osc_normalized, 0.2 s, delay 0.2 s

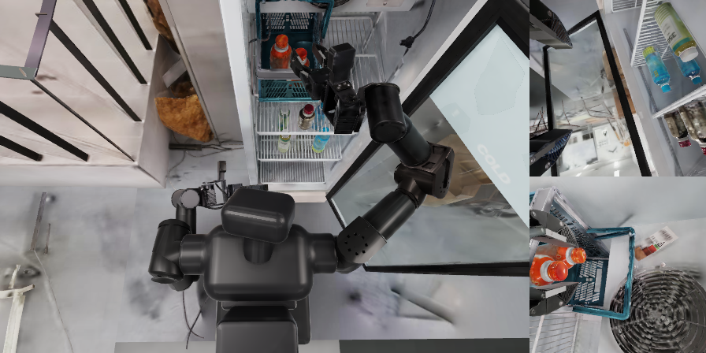R 522 -127 744, 93 31 -22, 32 -95 -1, 53. L 291 -24 225, 19 -93 -31, -26 -35 90, 106. Camera -35 -16 1344, 32 0 -95, -1 -100 0

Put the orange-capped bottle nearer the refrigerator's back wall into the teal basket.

[-0.063, 0.010, 0.003, -0.001, 0.011, 0.027, 0.00, 0.000, 0.000, 0.000, 0.000, 0.000, 0.000, -1.00]
